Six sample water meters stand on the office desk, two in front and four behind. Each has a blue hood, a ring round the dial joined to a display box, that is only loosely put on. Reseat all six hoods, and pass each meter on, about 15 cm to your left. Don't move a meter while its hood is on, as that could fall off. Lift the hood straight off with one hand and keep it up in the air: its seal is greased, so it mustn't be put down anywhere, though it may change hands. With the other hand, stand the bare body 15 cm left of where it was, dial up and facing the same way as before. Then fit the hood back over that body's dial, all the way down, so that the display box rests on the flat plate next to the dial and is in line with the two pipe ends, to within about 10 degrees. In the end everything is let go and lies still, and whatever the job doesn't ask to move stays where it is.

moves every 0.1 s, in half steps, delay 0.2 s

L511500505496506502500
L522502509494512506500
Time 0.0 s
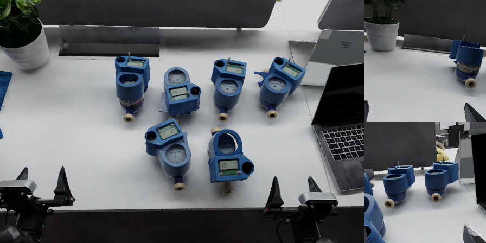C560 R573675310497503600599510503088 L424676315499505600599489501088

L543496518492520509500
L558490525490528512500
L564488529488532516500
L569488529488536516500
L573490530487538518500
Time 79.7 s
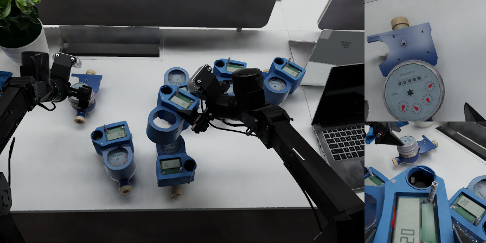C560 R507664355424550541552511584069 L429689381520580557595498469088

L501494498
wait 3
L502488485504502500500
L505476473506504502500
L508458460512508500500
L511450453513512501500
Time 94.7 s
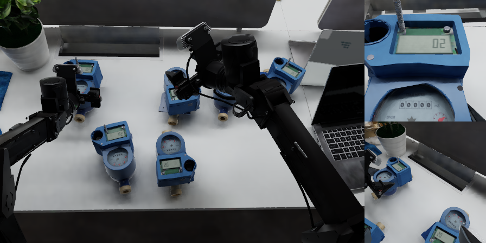C560 R503637365436546562571503571081 L429696389503555583600501496087

L498484458
L498476458
L497468456
L497460456
L499458461
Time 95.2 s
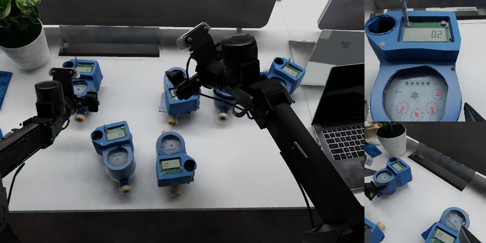C560 R503637365436546562571503571081 L429691382503556583600501496087

L498466466
L498488477493500500500
L499502487493500500500
L500510493
L500508496
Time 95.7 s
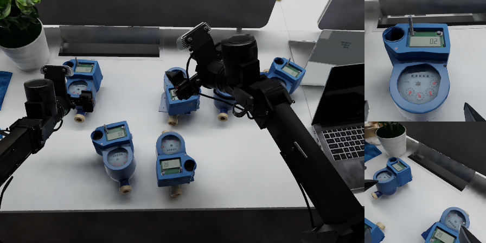C560 R503637365436546562571503571081 L428683377503556583600501496087

L500506496
L500506496
L499504497
hold
hold
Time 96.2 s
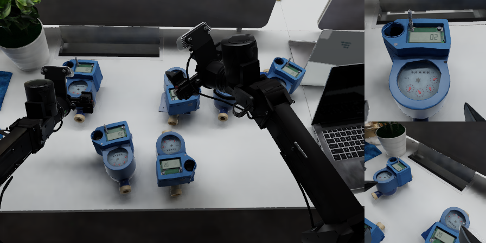C560 R503637365436546562571503571081 L428683376503558582600501496087

hold
L512500500500508500500
L525498502500514500500
L546498503500526500500
L558500501500532500500
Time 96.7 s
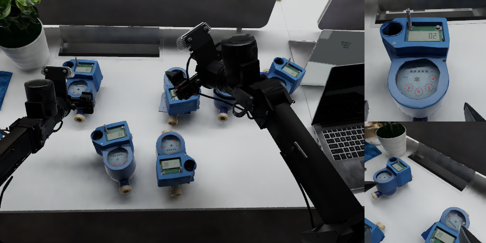C560 R503637365436546562571503571081 L429683376506558582600500493087

L573502501499540502500
L577502502499544502500
L580500501499544502500
L581502499497544501500
L579502498497546501500
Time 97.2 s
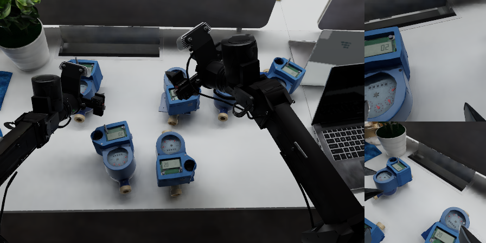C560 R503637365436546562571503571081 L444682377528557577594501465087

L578504497498546499500
L579504495500546500500
L581504495499546502500
L581502495497546501500
L580502494497544501500
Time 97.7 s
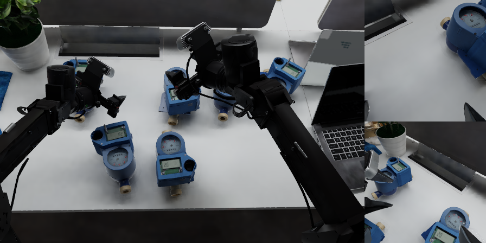C560 R503637365436546562571503571081 L462681378553557563576501436087

L578504493497544501500
L578504493497546501500
L575504490497546501500
L567504488496540500500
L551506487497532498500
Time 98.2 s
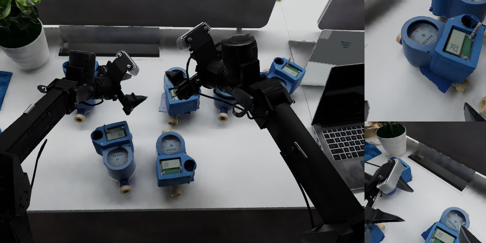C560 R503637365436546562571503571081 L479680379570558542551501414087

L542506489497526498500
L537504490498522499500
L535502489498520499500
L531502489497518498500
L523504491496514500500
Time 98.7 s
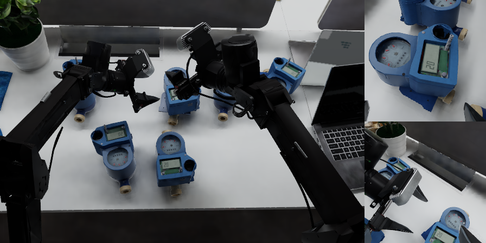C560 R503637365436546562571503571081 L488680379576558529534501406087

L520506491496514500500
L520504491497514498500
L521504490497514498500
L524504489497512498500
L518502490497510498500
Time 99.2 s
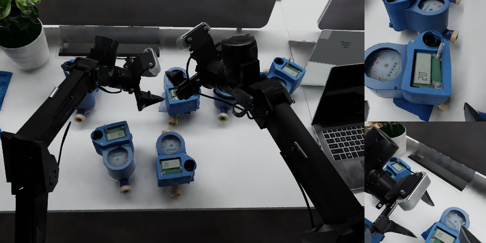C560 R503637365436546562571503571081 L492680380578558522527500404087

L511504490497506498500
L505504492497504498500
L504504493
L505502492
L505502492
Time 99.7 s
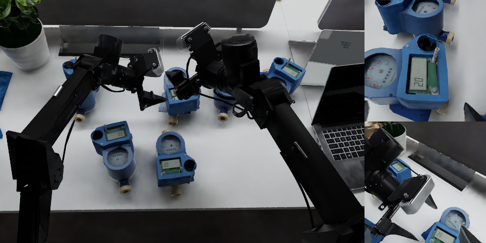C560 R503637365436546562571503571081 L494680379579559520524500403087

L504504493
L503504495
L502502497
hold
hold
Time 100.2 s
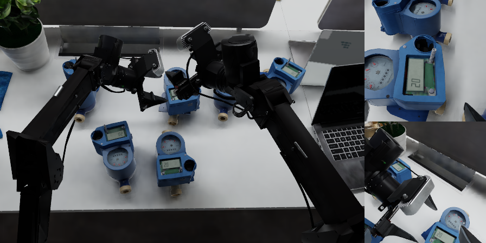C560 R503637365436546562571503571081 L494680378579558518523499403087

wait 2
L512510503
L525520506501500498500
L539534510504500498500
L544540513505500496500
L532538513
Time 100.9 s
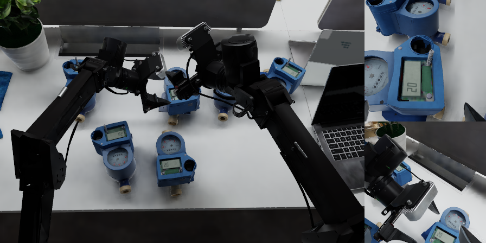C560 R503637365436546562571503571081 L498684378580557517521499402087

L519532515
L508520514
L502512511503496502500
L500506507503496502462
L498504506501496503462
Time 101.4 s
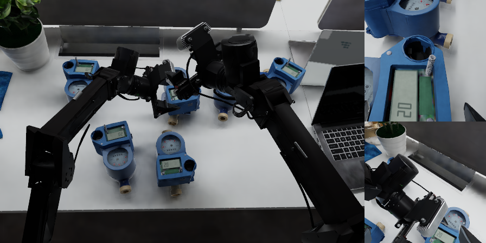C560 R503637365436546562571503571081 L504691380581556517520500402087

L498502503501496503474
L499502502498496503480
L499502502498498503480
L499502502498498503480
L499484502503498499490
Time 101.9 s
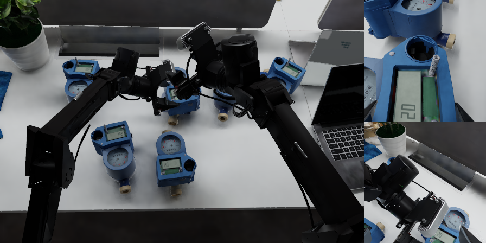C560 R503637365436546562571503571081 L504691380581556518521501402070

L500466504507500497490
L500444504505500496490
L501422503505500496490
L502414504506502494490
L502418501506502494490
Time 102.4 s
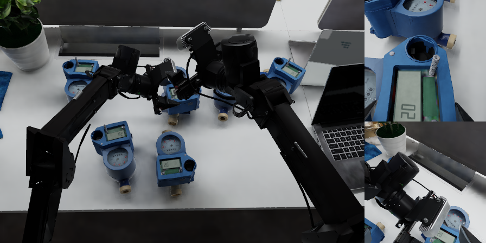C560 R503637365436546562571503571081 L504686380580557519522501403070

L502446501506502494490
L503474499503504495490
L504482500503504495490
L503480502506504494490
L505478503508502495490
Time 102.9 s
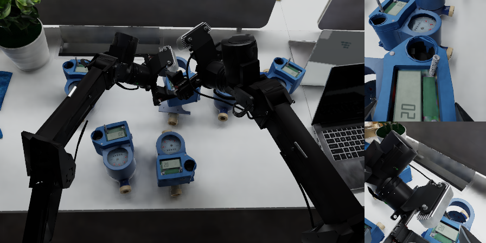C560 R503637365436546562571503571081 L503679380580557519523500403070

L505476503508502495490
L503478502506502494490
L504482500505502496490
L503484499503502495490
L500488500
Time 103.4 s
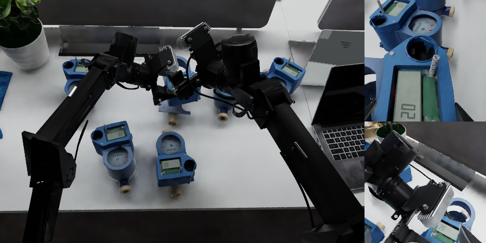C560 R503637365436546562571503571081 L504678381581556519522502403070

L500492500
hold
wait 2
R501504498500494500500
R503506495502488501500
R503510488503478502500
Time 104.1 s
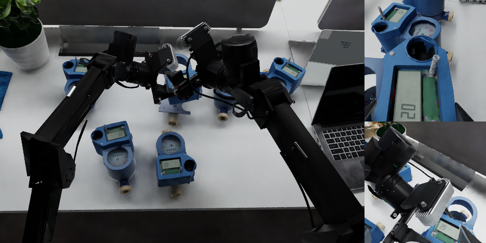C560 R503637365436546561570504571081 L504676381582554520522502402070

R502510485508470503500
R501508479510464504500 L486494496502502501490
R502510478510460506500 L472486492
R502510475510458506500 L451476483499504502490
R502510475510458506500 L436474481499504502490
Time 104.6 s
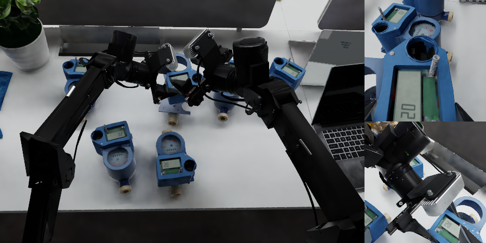C560 R505641362423543547554503584081 L503674380582554519521503402070

R499510483507472504500 L453486484
R498518485502474501500 L461486473499508502490
R501518484502472501500 L459482460499510502490
R502518482502472504500 L457478456497510501490
R503516483504472505500 L473478445499512502490
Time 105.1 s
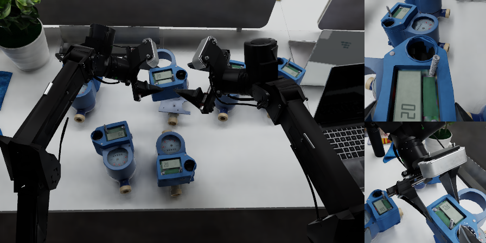C560 R505643358413538530532499595081 L491668376582555517518504402070

R503514481504470505500 L490486430498514503490
R501516479502470504500 L504492427496514502490
R502512482502474504500 L509492437498514499490
R501510484502478504500 L510498450498512499490
R501508487501482503500 L511502457497508501490
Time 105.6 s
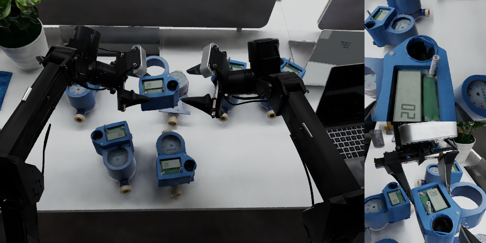C560 R507646355407535514513496599081 L486661363582555512510506401070

R501508487499484502500 L512502463497508501490
R500506488499486502500 L508502472497506501490
R500506488498488503500 L507504478
R501506491498490503500 L504508479496504502490
R500504493498492503500 L506506480
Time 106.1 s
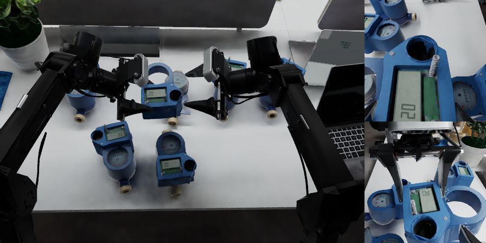C560 R507647353406535505504494600081 L488660356583556509506507400070

R500504493498492503500 L504508479
R500502493498492503500 L504508479496504502490
R500504493498492503500 L505508484
R500502493496494502500 L502510489
R499502494495496504500 L501512491
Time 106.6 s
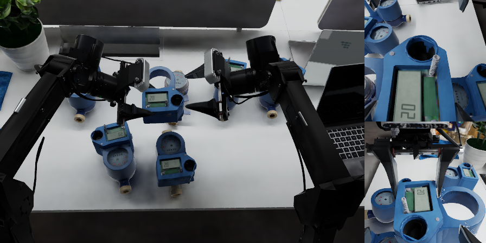C560 R508648353406534502499493600081 L489659353583556507504507400070

R499500494495496504500 L500512496
R498500496 L500512496
R499502497 L500512496
L500512496
L499510497
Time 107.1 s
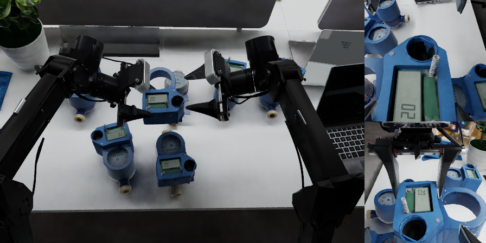C560 R508648352406533500498494600081 L489659352583556507503507400070

L501508498
L500506500
L500506500
L499506502
L499504502
hold
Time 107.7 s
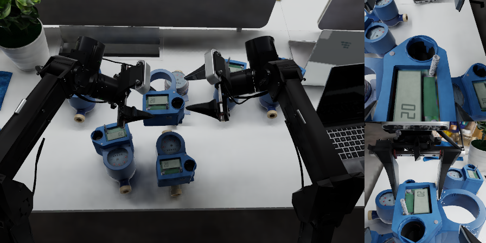C560 R508648352406533499497495600081 L489660352583556506503506400070

hold
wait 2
R487510499500500500507
R472522499499500502507
R461528499499500502505
R461522501
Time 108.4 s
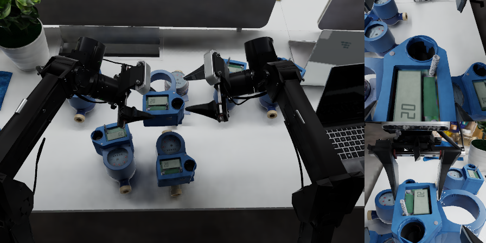C560 R506651352405532498497496600086 L489660352582556506503506400070

R469516504
R479512503503502499500
R485512502
R488512504
R489512502
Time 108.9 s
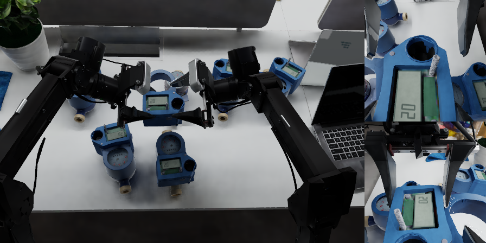C560 R499656351405531497496497600087 L489660352582556506503506400070

R489512502
R489514502
R492508505
R495506504
R495510504
